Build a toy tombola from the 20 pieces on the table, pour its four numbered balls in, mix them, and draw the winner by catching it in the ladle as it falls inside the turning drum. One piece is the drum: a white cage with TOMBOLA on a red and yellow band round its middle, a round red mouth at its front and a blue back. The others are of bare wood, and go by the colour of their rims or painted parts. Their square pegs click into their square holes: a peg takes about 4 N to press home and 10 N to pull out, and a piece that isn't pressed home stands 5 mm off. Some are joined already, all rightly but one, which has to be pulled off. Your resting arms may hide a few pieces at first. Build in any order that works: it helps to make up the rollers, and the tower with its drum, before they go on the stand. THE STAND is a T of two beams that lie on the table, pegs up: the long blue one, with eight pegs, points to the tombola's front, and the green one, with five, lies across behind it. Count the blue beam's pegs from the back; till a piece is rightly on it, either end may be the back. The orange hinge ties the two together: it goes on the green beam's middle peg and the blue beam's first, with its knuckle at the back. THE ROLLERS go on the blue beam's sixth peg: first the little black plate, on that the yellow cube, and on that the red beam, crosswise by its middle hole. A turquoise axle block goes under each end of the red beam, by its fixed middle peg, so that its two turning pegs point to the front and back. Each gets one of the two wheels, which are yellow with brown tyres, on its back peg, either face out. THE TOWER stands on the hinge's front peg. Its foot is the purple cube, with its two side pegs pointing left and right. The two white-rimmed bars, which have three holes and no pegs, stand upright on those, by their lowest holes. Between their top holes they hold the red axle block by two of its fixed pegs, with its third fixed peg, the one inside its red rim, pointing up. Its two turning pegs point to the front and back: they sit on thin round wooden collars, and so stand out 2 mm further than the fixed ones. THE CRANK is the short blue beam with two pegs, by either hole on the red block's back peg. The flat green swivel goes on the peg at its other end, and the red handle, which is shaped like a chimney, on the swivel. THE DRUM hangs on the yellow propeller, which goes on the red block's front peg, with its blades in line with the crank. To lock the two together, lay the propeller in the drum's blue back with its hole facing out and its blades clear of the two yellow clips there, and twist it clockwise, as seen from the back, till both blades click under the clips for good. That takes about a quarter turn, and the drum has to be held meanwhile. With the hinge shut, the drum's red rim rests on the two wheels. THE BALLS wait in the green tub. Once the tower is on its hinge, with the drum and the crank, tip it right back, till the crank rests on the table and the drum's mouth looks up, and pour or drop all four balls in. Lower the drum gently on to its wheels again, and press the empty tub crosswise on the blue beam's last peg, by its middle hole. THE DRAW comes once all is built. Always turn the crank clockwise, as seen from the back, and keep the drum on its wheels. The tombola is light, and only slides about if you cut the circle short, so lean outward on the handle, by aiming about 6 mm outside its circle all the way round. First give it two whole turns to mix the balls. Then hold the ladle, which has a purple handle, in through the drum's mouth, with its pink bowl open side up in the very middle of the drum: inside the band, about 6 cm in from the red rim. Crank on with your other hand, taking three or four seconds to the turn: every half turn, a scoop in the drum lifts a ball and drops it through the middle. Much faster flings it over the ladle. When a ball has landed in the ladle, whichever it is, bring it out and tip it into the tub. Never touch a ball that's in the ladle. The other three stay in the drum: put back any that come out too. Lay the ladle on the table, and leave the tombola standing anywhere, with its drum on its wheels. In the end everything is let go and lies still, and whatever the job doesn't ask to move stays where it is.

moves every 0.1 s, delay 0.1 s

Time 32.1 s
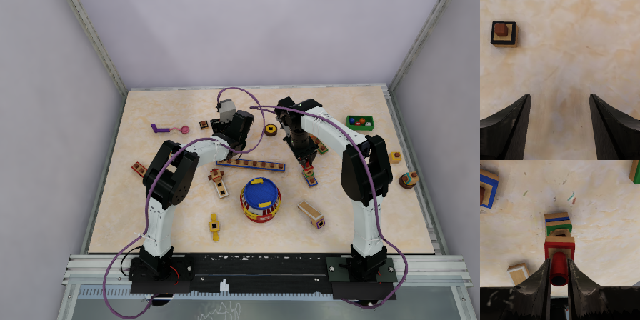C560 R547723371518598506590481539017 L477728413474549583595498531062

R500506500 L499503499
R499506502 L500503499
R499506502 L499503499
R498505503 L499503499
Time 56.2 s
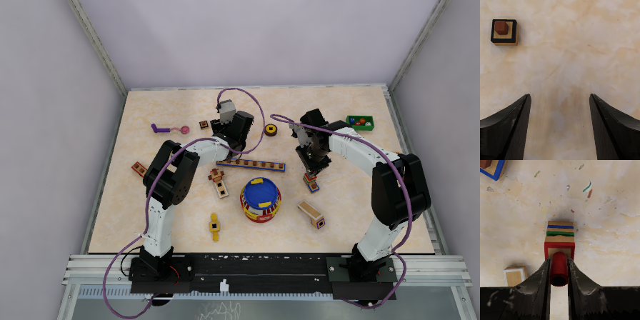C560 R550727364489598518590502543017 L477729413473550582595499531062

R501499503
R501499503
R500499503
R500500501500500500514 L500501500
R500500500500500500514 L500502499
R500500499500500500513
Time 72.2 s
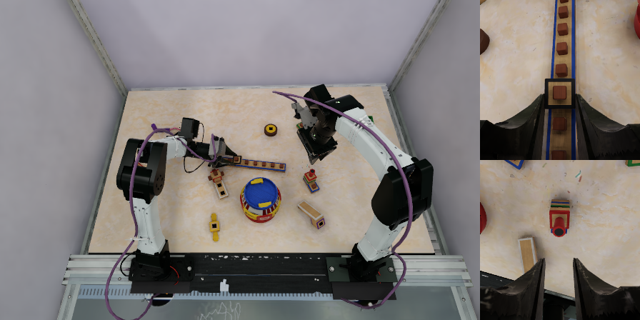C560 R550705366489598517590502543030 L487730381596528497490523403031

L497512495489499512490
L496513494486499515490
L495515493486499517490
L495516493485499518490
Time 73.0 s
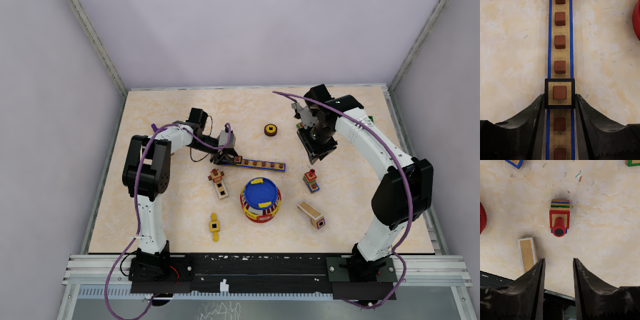C560 R550705366489598517590502543030 L488731382587548491487505401031

L491529494492499512490
L489531493493499512490
L490530493494499511490
L490530493495499511490
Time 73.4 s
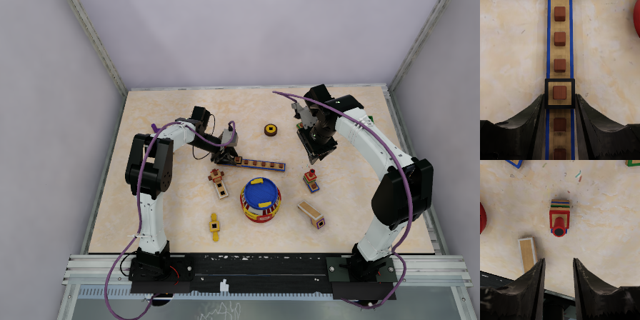C560 R550705366489598517590502543030 L488732382586550489487501401031

L490529492495499510490
L490529492495499510490
L494518495497499506490
L499507498499500502490
L500502500500500500490
L502498501500500499490
L501498501
L501499501
hold
hold
L501499501
L501499501
L501499501
hold
L501499501
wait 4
L500500500500500500514
L500501499500500500514
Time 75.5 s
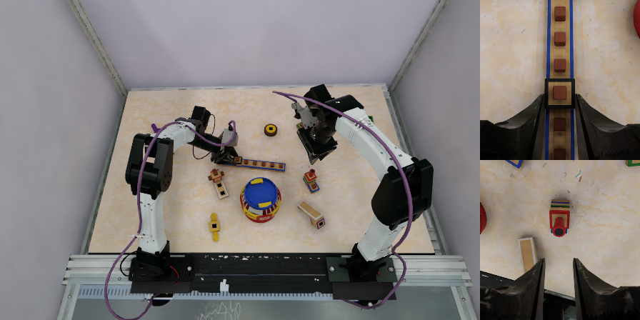C560 R550705366489598517590502543030 L488732383586550489487501401031

L500501499500500500513
R501500499500499500500 L500499498
R502500501500495499523 L497496496499500499500
R502500502500492498523 L495495494498501498500
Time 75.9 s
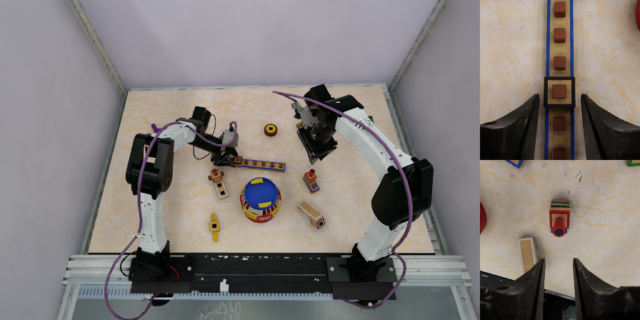C560 R550705366489598517590502543036 L487733383585552489487501401043

R503501506500485496517 L487488491496502499500
R504502510500480494500 L481481489494502499500
R504503517500474493500 L467466493494501501500
R504507521498471492500 L453456498493498502500
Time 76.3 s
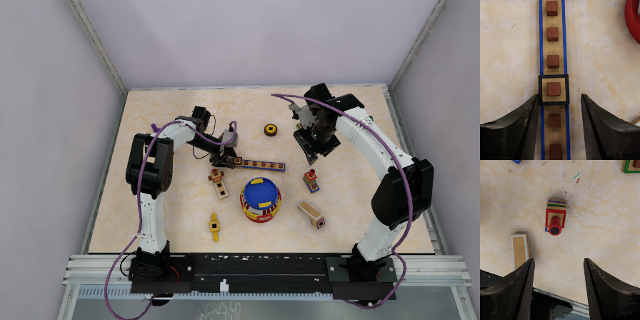C560 R551703367489598518584500554053 L486731380584553486485497401044

R504512522497470491500 L438462503490488510500
R504514522497469491500 L431473504486480517500
R504513521497469491500 L433487499483473521518
R503512523497469491500 L436489500483468523518
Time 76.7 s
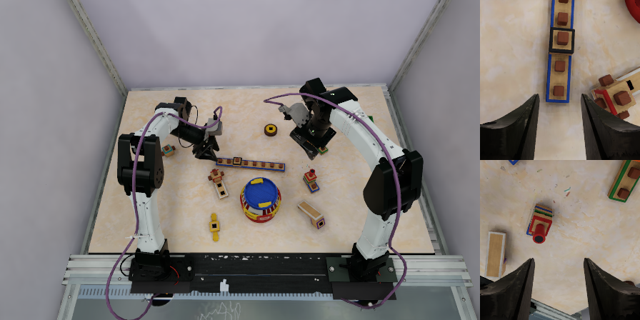C560 R551705373490598515567495574053 L469725384579561490498487401046

R503513524497469491500 L440488501485465523513
R504514523497470491500 L441490500486462523500
R504516521496470491500 L443495498486459521500
R504516521497470491500 L444499497487457520500
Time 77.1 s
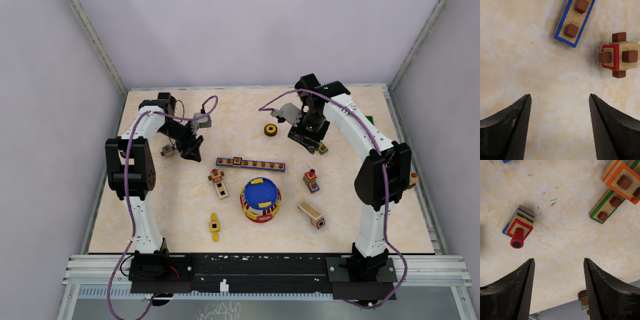C560 R550706380491599512543493590053 L452724385563578502533475409061

R503516522497470492500 L445500497489454519500
R503517522496469492500 L446498500492453519500
R503518522496469492500 L447496501495451518500
R503519522496470492500 L448495502498450517500
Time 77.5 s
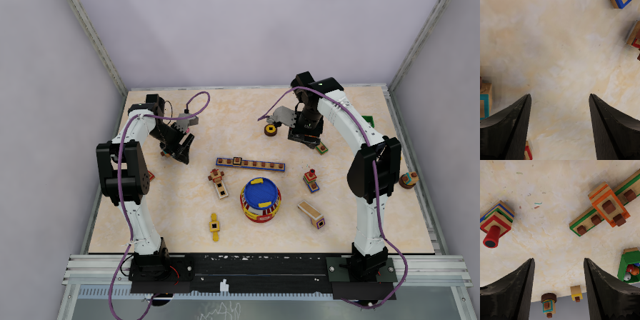C560 R549709388493599510513491599053 L436727383540591512575475439061

R503521519495470492500 L449495502501448516500
R503522519495470492500 L449494502503448515500
R503523519495470492500 L449493503505447514500
R503524518495470492500 L448491504508446514500
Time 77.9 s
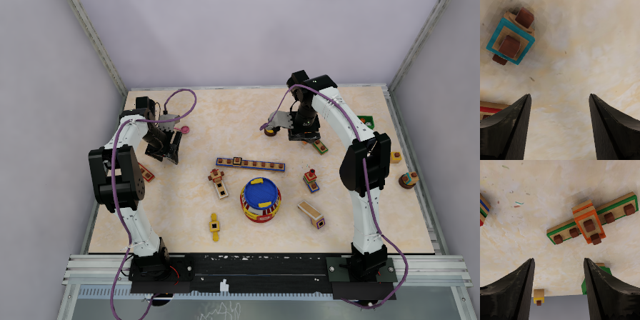C560 R549712393495600507489492599053 L425728381519596520596486475061

R502525518495470493500 L448491504510446513500
R501526518495470493500 L448490503512446513500
R501527518495473494500 L448488504515446513500
R501529518496476494500 L448487503517446513500
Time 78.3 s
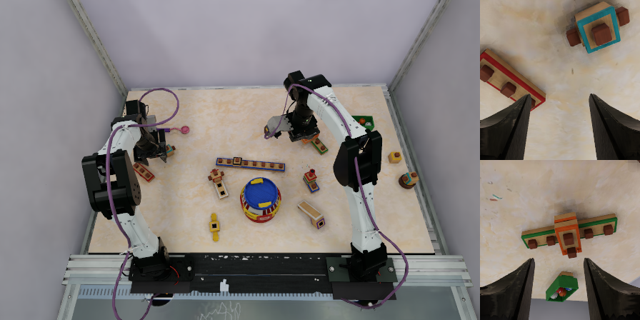C560 R547716399496600506463493593053 L412729380495596526597499523061

R504529513496484495500 L448486502520448512500
R506529509497492496500 L448485502521449512500
R508524504497497497500 L455489502519460510500
R509522500496499497500 L462494502517469508500
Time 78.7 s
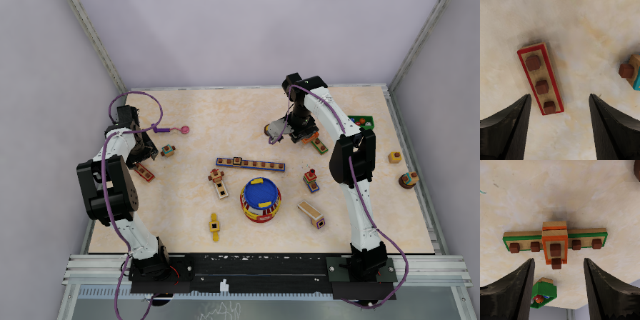C560 R547721403497600504449496586053 L401729379472592529577504564061

R508521498495500496500 L475499500511483506500
R506518498496500497500 L484500497506492503500
R505517498496499497500 L488495500505497503500
R505517498496499497500 L489493501505498503500
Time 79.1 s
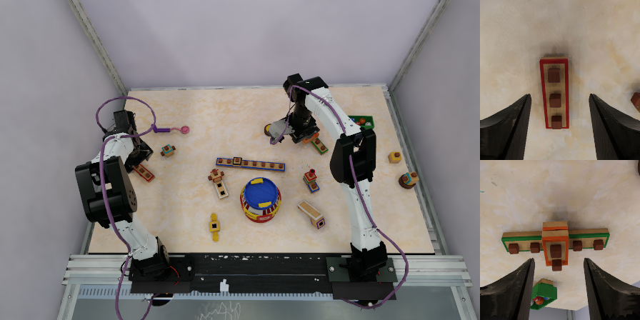C560 R548722403498600503449496586053 L396731378464589528565502576061

R505517498496499497500 L489494500505498503500
R505517498496500497500 L490494500504498503500
R505516498496500497500 L490494499504498502500
R504513498497500497500 L489492500504498503500
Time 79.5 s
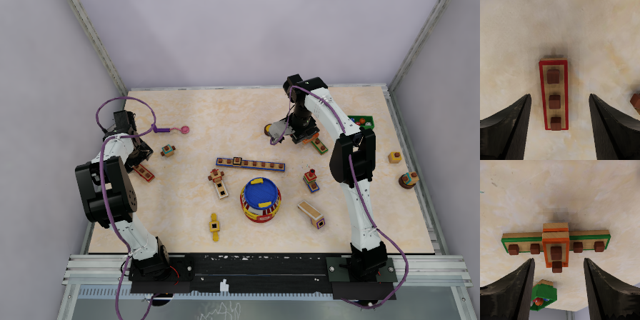C560 R548723403498600502449498586053 L396731379464589529565502576061

R503507499 L490493500504498502500
L493492501503499502500
R500497501 L497494502
R499497500 L499498501
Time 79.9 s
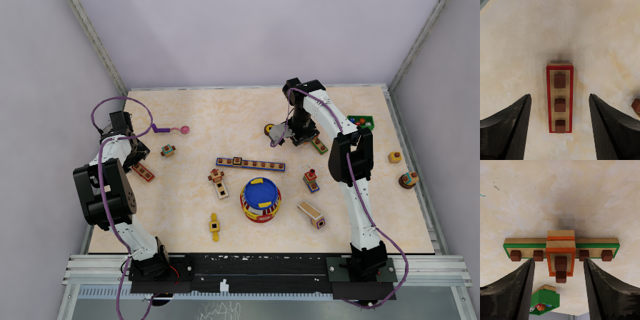C560 R549727402501600499449501586053 L393730379462587531563500577061

R499497500
R499497500
R499497500
R499497500
R499497500
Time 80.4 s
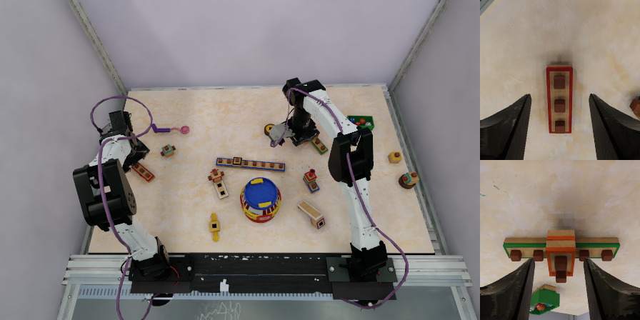C560 R549727402501600499449501586053 L393729379462587531564500577061

R499497500
R499497500
R499498500
R499500502
R499502504502500501500
R499506506
R500510507502499502500
R501511506
R502514504
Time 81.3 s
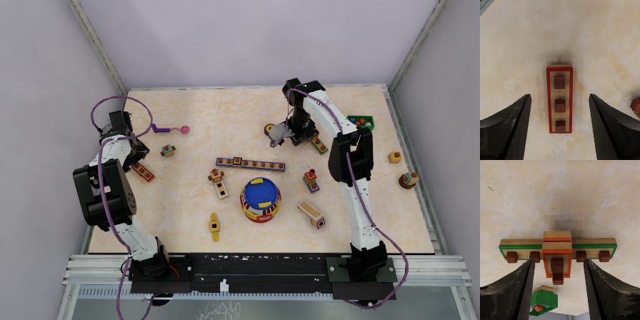C560 R549728403500600500449500586053 L393729379462587531564500577061

R503513504
R502512505
R502511505
R502511504
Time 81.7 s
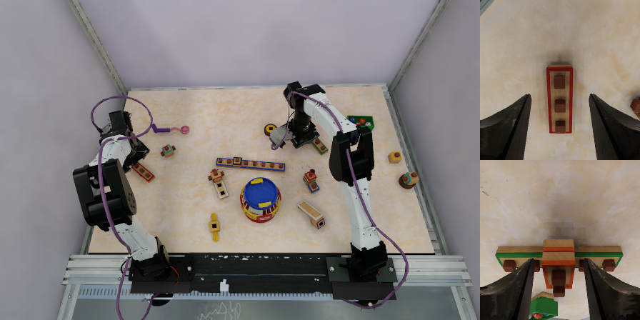C560 R550732404500600500448500586053 L393729379462587531564500577061

R502511502500500501500
R502509500
R500505501500500501491
R501504499499500501491
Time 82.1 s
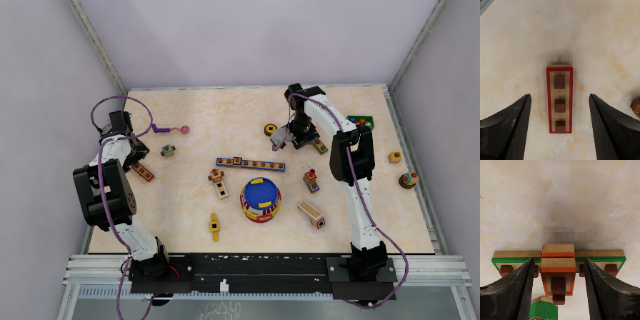C560 R551735404501600500448500586051 L393729379462587531564500577061

R500502500499500501487
R500502500499500501493
hold
hold
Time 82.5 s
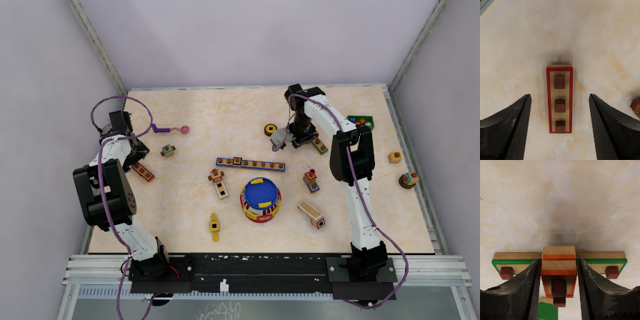C560 R551735404501600500449500586039 L393729379462587531564500577061

hold
hold
R499501501500500501479
R498501501500500501479
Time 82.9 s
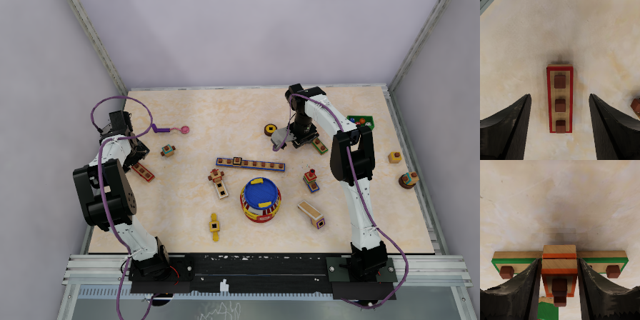C560 R551735404501600500449500586036 L393729379462587531564501577061

R498502500500500501485
R498501500500500501487
R498502500499500501487
R499502499499500501487
R499501499
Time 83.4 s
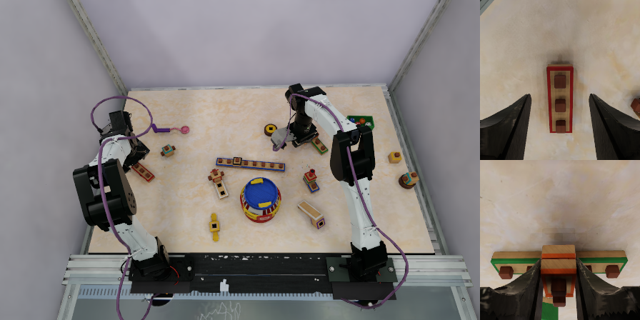C560 R551735404500600500449500586031 L393729379462587531564501577061

R499502499
R499502499
R499502499
R499502499
R499502499
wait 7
R501498497498500500490
R502495494497500499490
R503486490495501498490
R504478487494501497490
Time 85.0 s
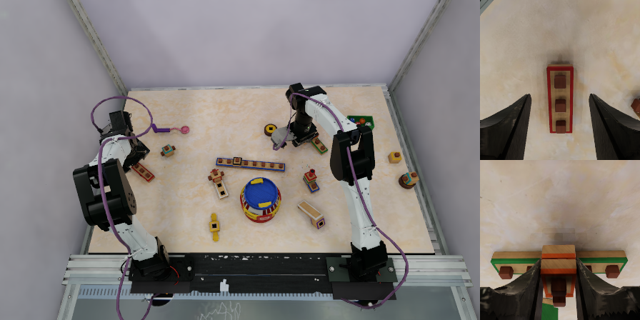C560 R551734404499600499449500586031 L393729379462587531564501577061

R502461482494507497490
R500447479495513496490
R487450474498525496490
R474462468498534497490
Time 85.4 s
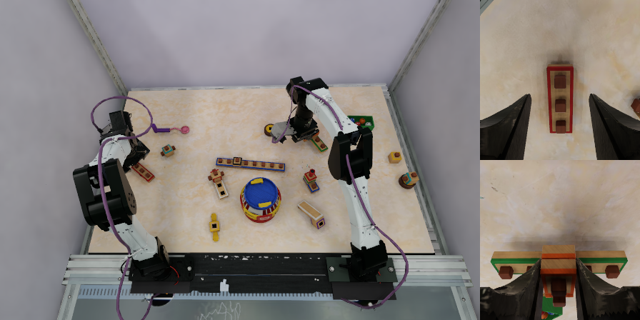C560 R550726403496600496454501589031 L393729379462587531564501577061

R465483457495538496490
R461491455495540497490
R463496457496539496490
R467500458496539495490
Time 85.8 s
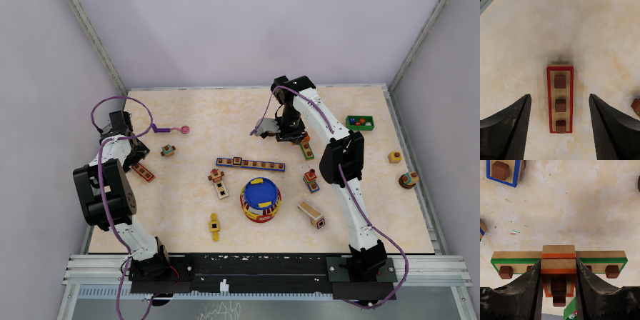C560 R537722393494600492481506598031 L393729379462587531564501577061

R470502464499534495490
R471504469501529496490
R483505482504518497490
R492501494507508498490
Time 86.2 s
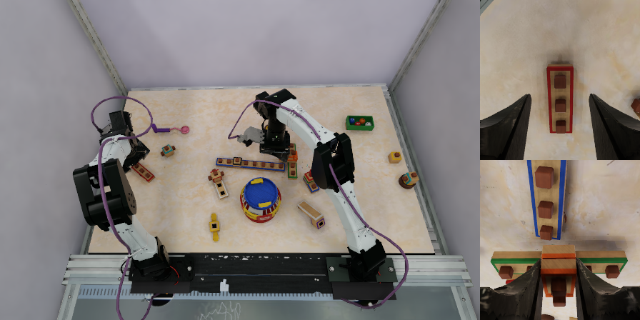C560 R527729380497599484508517598031 L393729379462587531564501577061

R502492501507503499490
R505487501506502499490
R506487501505502498490
R505487501505502498490
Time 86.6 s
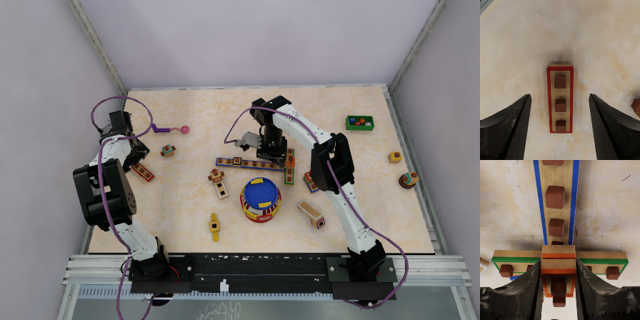C560 R526732377497599484512517598031 L393729379462587531564501577061

R505487501505502498490
R505487501505502498490
R506487501505502498490
R506487501504502498490
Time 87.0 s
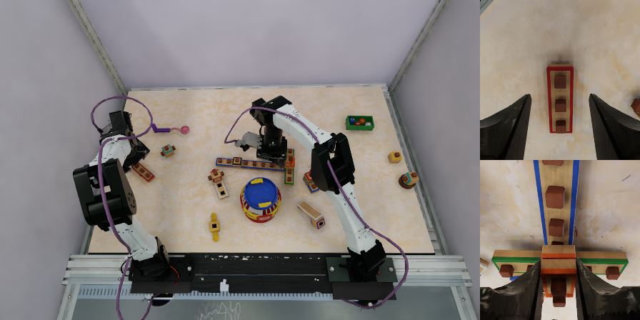C560 R526732377497599484512516598031 L393729379462587531564501577061

R505487502504501498490
R504488502504501498490
R504489502504501498490
R504489502503500498490
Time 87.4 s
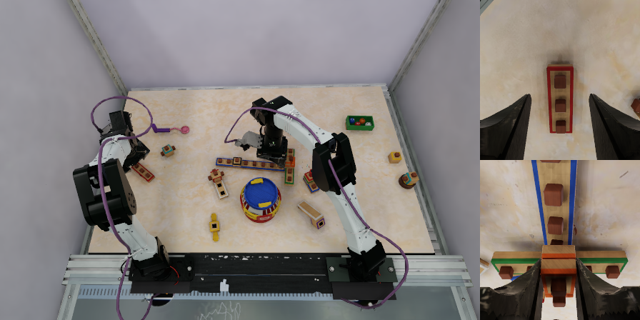C560 R526731377498599485513515598031 L393729379462587531564501577061

R502491502
R500495502
R499498501
R499499500
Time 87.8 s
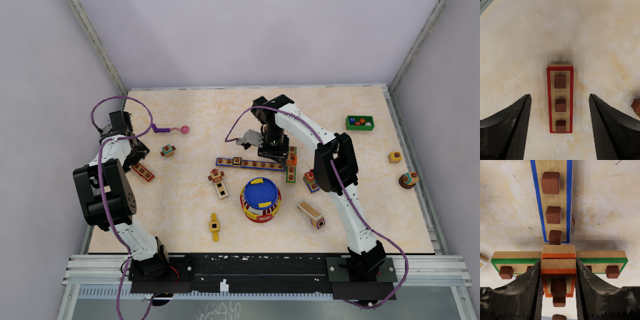C560 R527729378499599488514512598031 L393729379462587531564501577061

R498500500
R498501500
R499501500
R499502500
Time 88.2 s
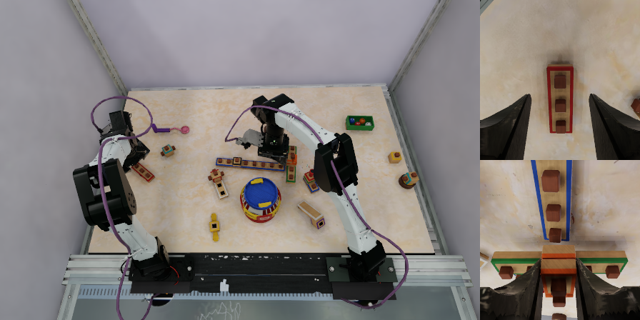C560 R527728378499599488514512598031 L393729379462587531564501577061

R500504500
R500504499
R500504499
R500504499
R499503498499499501490
R497503496499498501490
R497504497
R497505498
R497506500
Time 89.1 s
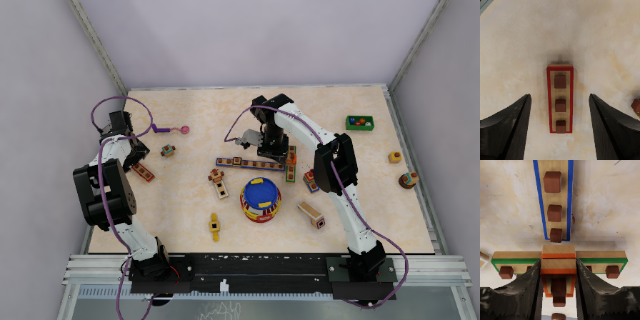C560 R526728378499599488513512598031 L393729379462587531564501577061

R498508501500499501490
R499510500
R499512500
R498510499
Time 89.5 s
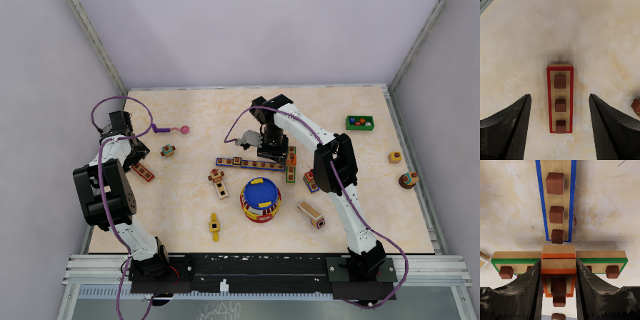C560 R527729377500599487513513598031 L393729379462587531564501577061

R496507500500500501490
R495505500
R495505500
R496505501
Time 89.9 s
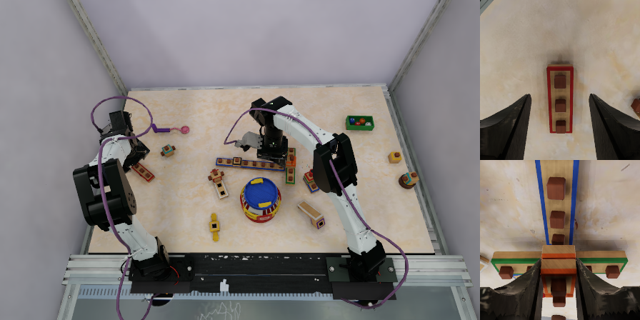C560 R526730377500599488512512598031 L393729379462587531564501577061

R496505502
R496507502
R496508502
R496508502
R497509502
R497509500
R497509498
R497509496498500501490
R498508494
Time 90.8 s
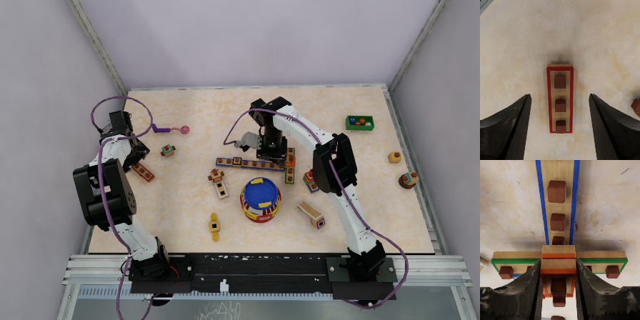C560 R526731377499599488512512599031 L393729379462587531564501577061

R498506496
R498506496
R498504498
R498503499500500502490
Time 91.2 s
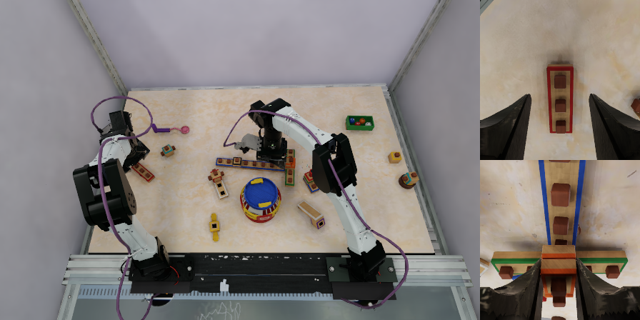C560 R526732376500599487512513598031 L393729379462587531564501577061

R498503499
R498503499
R498503498
R499502498
R499502498
R498502498
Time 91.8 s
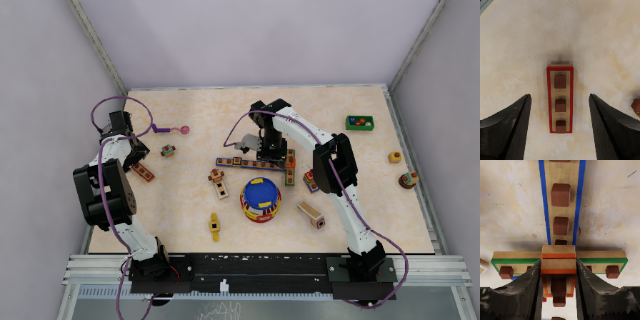C560 R526732376500599488512512599031 L393729379462587531564501577061

R498502498
R498502498
R499502498
R499502498
R499502498
R499502498
R499502498
R500500500
R501498501500501501490
R500498503
R499498505
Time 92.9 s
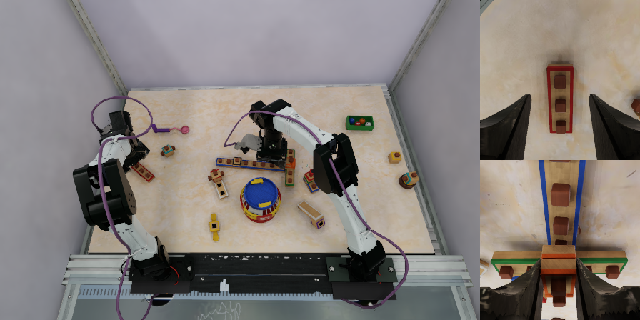C560 R526732376499599488512512599031 L393729379462587531564501577061

R498498505
R497498506
R498499506
R499500507
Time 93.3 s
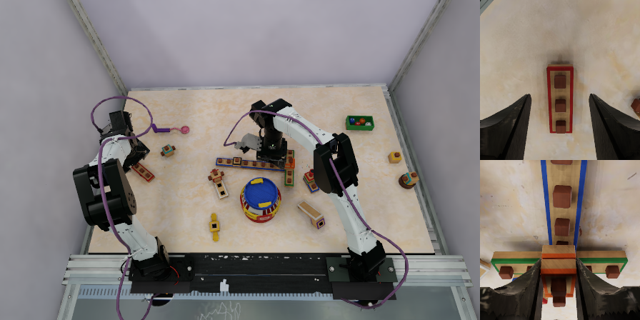C560 R525732376497599487512513598031 L393729379462587531564501577061

R500500507
R500501507
R500501506
R500501505
R500501504
R500502502
R500502501
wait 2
